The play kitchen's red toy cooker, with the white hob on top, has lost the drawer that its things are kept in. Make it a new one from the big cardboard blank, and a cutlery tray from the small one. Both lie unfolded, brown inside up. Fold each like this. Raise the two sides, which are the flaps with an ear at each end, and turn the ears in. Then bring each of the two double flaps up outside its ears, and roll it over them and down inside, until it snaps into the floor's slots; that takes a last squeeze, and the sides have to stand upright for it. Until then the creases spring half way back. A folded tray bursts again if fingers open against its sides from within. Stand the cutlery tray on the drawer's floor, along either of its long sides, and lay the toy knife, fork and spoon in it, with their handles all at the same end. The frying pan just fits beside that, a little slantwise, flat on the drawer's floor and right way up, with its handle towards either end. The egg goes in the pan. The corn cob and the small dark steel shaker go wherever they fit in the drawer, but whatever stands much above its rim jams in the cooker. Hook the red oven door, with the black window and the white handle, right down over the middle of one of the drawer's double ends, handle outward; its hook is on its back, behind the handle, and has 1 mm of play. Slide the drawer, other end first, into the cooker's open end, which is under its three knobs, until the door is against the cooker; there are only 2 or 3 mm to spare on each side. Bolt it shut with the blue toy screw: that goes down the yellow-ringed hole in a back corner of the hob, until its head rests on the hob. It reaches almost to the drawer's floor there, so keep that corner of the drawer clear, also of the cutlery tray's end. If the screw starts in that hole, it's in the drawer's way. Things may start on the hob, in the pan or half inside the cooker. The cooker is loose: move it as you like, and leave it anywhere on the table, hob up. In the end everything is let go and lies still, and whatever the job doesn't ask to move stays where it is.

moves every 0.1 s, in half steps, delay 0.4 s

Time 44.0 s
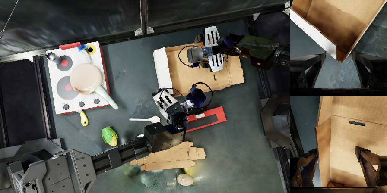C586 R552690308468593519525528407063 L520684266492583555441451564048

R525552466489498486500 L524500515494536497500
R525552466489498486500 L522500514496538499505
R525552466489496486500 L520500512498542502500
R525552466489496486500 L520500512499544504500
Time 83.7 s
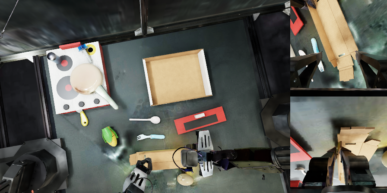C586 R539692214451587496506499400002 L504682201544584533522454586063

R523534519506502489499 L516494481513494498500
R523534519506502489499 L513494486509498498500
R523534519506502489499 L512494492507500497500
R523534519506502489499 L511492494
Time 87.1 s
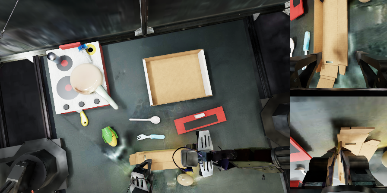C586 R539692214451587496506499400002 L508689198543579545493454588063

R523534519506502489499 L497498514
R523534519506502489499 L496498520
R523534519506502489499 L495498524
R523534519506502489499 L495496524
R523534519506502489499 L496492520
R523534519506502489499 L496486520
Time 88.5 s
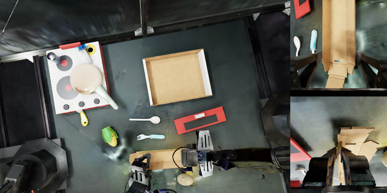C586 R539692214451587496506499400002 L507687203542579544494454589063

R523534517506500489499 L500498520477500493500
R523534517506500489499 L501500518477498493500
R523534517506500489499 L499502514477496493500
R523534519506500489499 L500502512477498493500
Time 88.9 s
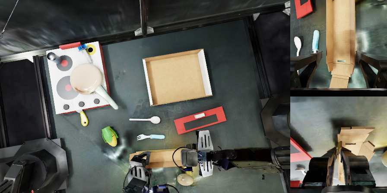C586 R539692214451587496506499400002 L507686205544582538494461592063

R523534519506500489499 L500502512477498493500
R523534517506500489499 L500510510469496494500
R523534517506500489499 L501516506461496492500
R523534517506500489499 L503510505471494492500
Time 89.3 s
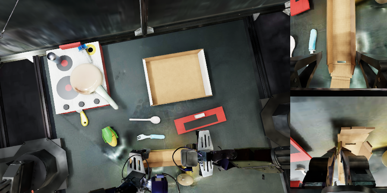C586 R539692214451587496506499400002 L507687206546585526494474596064

R523534517506500489499 L502510500481492494500
R523534519506500489499 L503510493488494498500
R523534519506500489499 L502510490492496498500
R523534517506500489499 L503510486
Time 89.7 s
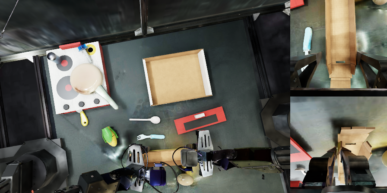C586 R539692214451587496506499400002 L507689207549587510495491599064

R523534517506500489499 L503510486
R523534517506502489499 L502508488498502500486
R523534517506500489499 L503508493498504500486
R523534517506500489499 L501508496498502500478
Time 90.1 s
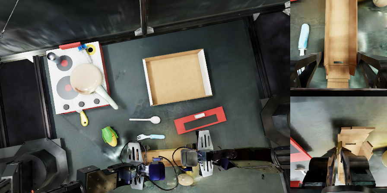C586 R539692214451587496506499400002 L507690206549587506491498600064

R523534517506502489499 L501506496500502500483
R523534517506502489499 L502506492500502500489
R523534517506502489499 L502504488500504500492
R523534519506502489499 L502504490500504500492
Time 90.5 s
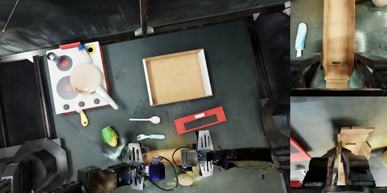C586 R539692214451587496507499400002 L507691205550587505491499600050

R523534517506502489499 L502504490500502500493
R523534517506502489499 L502504488
R523534517506502489499 L502504490
R523534517506502489499 L502504490
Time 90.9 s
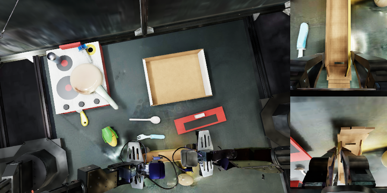C586 R539692214451587496507499400002 L507691206550587505490499600044

R523534517506502489499 L502504490
R523534519506502489499 L502504490
R523534519506502489499 L502504490
R523534519506502489499 L502504490
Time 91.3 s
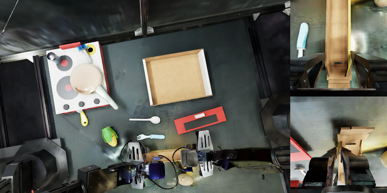C586 R539692214451587496507499400002 L507691206550587505490499600044

R523534519506502489499 L502504490
R523534519506502489499 L502504490
R523534517504504489499 L502504490
R506514509503500496515 L503502494
R489494502501494504515 L502500498500500500490
R489478502499496504511
R496464497
R508452500500500502515 L503500496
R516444503499502504515 L503500496
R528460483499502496540 L503500496
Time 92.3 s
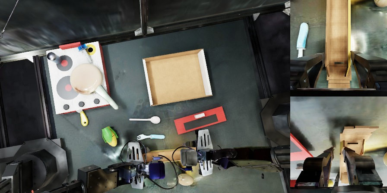C586 R539692215451587496508500400014 L507691206550587506490499600044

R536478472500502488534
R535490466501502486520
R520486471500500492500
R503484482
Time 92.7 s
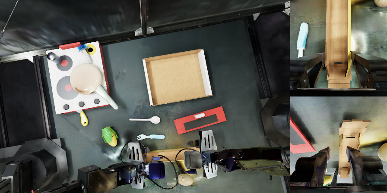C586 R541686215452587496509500400036 L507691206550587506490499600044

R493484493
R490494498
R488502498
R490510498
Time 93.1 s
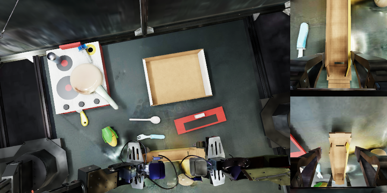C586 R548686210460591497508500400062 L507691206550587506490499599044

R494516501
R496512501
R498512502
R498514502
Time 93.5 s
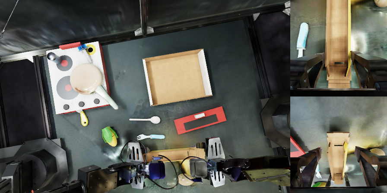C586 R547686209459591496508500400062 L507691206550587506490499599044

R497512504
R497508504502500500483
R497504504502500500483
R500502502502500500470
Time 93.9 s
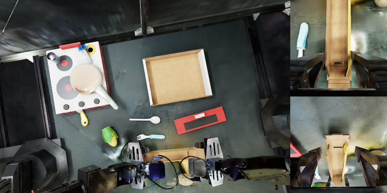C586 R547688209458591496508500400062 L507691206550587506490499599044

R500500502500500500478
R498498502500500500473
R498498500500500500482
R498498502500500500491
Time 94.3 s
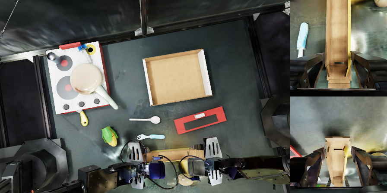C586 R547689209459591497508500400042 L507691206550587506490499600044

hold
hold
hold
hold
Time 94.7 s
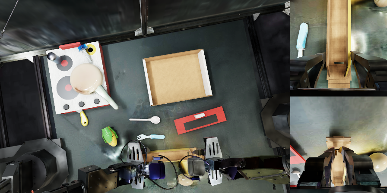C586 R547690209459591497508500400010 L507691206550587506490499600043

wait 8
R494498501
R490496500
R486496499
R485496501
R498476502
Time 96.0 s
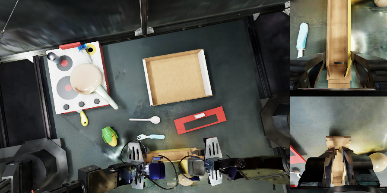C586 R547689209459591497508500400009 L507691206550587506490499600043

R512458502
R530452502500488498491
R545456500502474492491
R564478504500466488500
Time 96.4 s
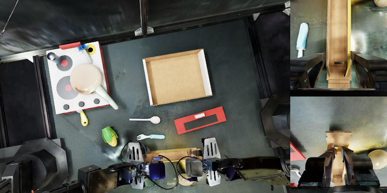C586 R545688209459591497509500400009 L507691206550587506490499600043

R574494508501466486500
R576502509499466485500
R578506507499464485500
R554508506511440496500
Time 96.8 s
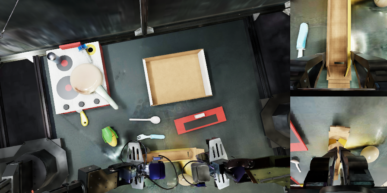C586 R549680209461592493521502402000 L507691206550587506490499600043

R530508504523414507500
R514508501530400512500
R510508500532396514500
R512508500532396514500
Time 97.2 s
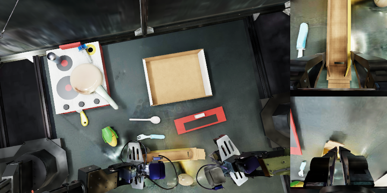C586 R560679210470594486547502412000 L507691206550587506490499600043

R512508500532396514500
R520528502519424506500
R526544501507454497500
R526548503500478492500
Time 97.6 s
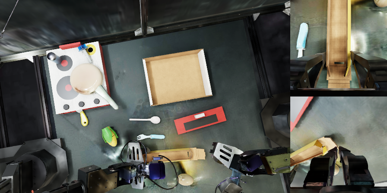C586 R562679211471594485589521460000 L507691206550587506490499600043

R517546505500494492500
R511544504499500494500
R510540502
R510536502501502494500
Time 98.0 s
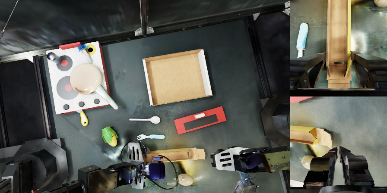C586 R563682210473595482595529507000 L507691206550587506490499600043

R510532502501502494500
R511528504501502494500
R507524503
R506522503
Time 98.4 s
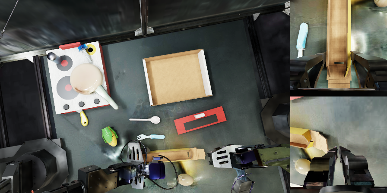C586 R563687210474595481595528509000 L507691206550587506490499600043

R504524503
R504518503
R504512501
R504508501
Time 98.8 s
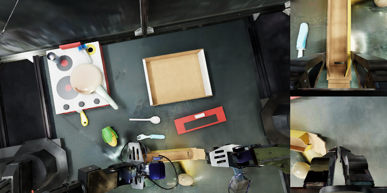C586 R563690210474595481596528509000 L507691206550587506490499600043

R504506501
R506506501
R506508501
R506506501
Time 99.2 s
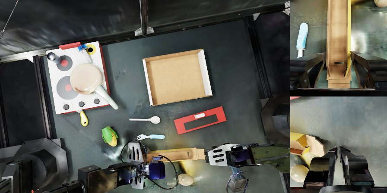C586 R562692210475595482596527508000 L507691206550587506490499600043

R504504501
R504502501
hold
L502502498500500500514
L502502498500500500507
L502504498
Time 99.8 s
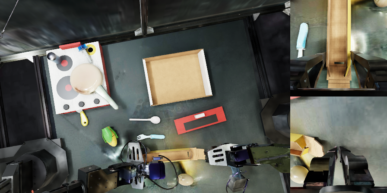C586 R563693210476595482596526508000 L507691206550587506490499600043

L504504499
L504506499
hold
L502502500500500500486
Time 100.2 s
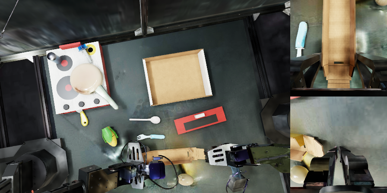C586 R563693210476595482596526508000 L507692206549587506490499599052

L502500500500500500486
L500502500500500500490
L500500500500500500490
L500500500500500500490
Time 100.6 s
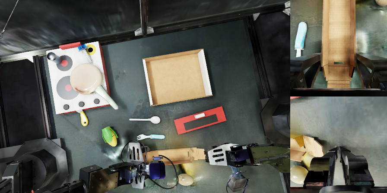C586 R563693211476595482596526508000 L507693206549587506490499600049

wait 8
R482498499499500516500
R464496495498500532500
R459484492499500536500
R461472490500498533500
R463460491500496520500
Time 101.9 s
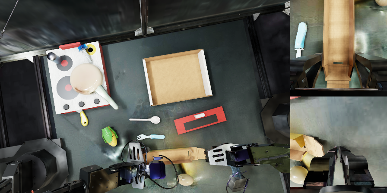C586 R563693211475595482596527508000 L507693206549587506490499600047

R463454491500496512500
R463458493499498506514
R463464493499498506508
R464472495499500504511
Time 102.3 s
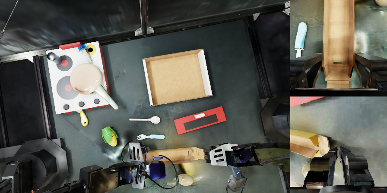C586 R557690211459589482590543506000 L507693206549587506490499600047

R466478496499500504505
R468488496499500504514
R468496496499500504511
R466506496499500504510
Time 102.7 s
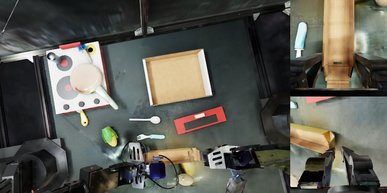C586 R553685210457588482589545508010 L507693206549587506490499600047

R462508495499500504505
R460510494498500500500
R460508496499500496500
R470506498
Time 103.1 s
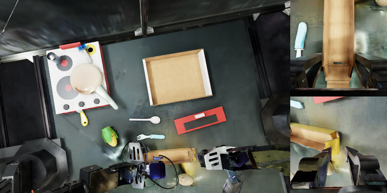C586 R550685209457588482589545508024 L507693206549587506490499600047

R480506498505504487500
R486506497509504475500
R490510498515504466491
R494514499517504463491
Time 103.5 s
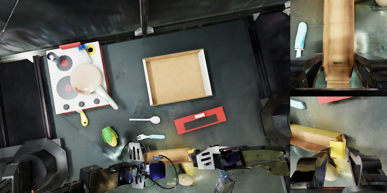C586 R545687209459589482590543508027 L507693206549587506490499600047

R496512497514502472494
R500512498510500478495
R502512498512500480500
R502510498512500478494
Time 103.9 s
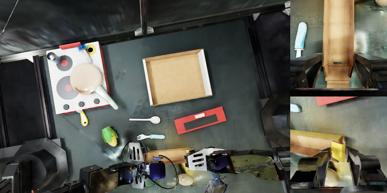C586 R544689209473595488596528507023 L507693206549587506490499600047

R503510496512500478495
R501504496510498480493
R501504496506498481495
R501502496502498488488
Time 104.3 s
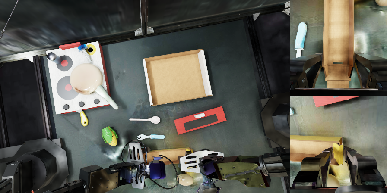C586 R543691209487599495599514507017 L507693206550587506490499600047

R501500494501498496489
R497498495498498500494
R497498495498498500494
R497498495498498500494
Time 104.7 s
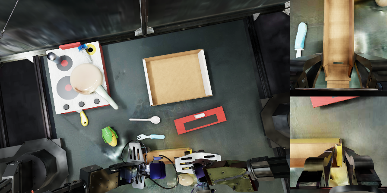C586 R544692210499600500600501507010 L507693206550587506490499600047

R497498495
R497498495
R497498495
R497498495
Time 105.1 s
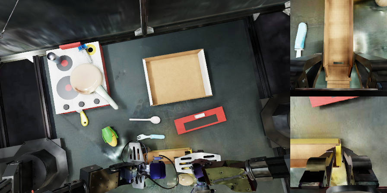C586 R544692210500600500600500508008 L507693206550587506490499600047

R497498495
R496498497
hold
R500500500501500494494 L500500502500500500516
R502502500501500486494 L500500502500500500516
R504502503502500488494 L490488500498506510511
R503502507502500492494 L478476500498512520500
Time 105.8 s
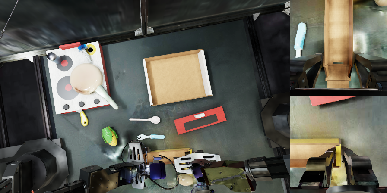C586 R544692209501600500600499508007 L508693205550587506490499600047

R505504507 L471468501497506516500
R504504509 L478464500
R504502509 L485464501
R504502509 L481474502
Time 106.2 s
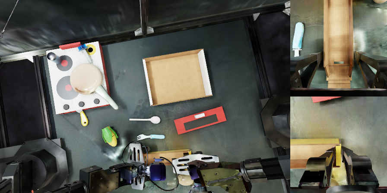C586 R544692208505600500600495508008 L506693205546589504494499600061

R505504507 L485482503
R503502505 L489490504
R505504505 L491496502
R503502505 L495500503
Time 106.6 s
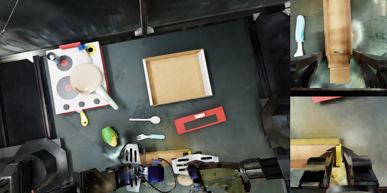C586 R544692208506600499599494508008 L501689204541591502496500600061

R501502504 L499504504
L501504504
L501504504500498498483
L499502504500498498483
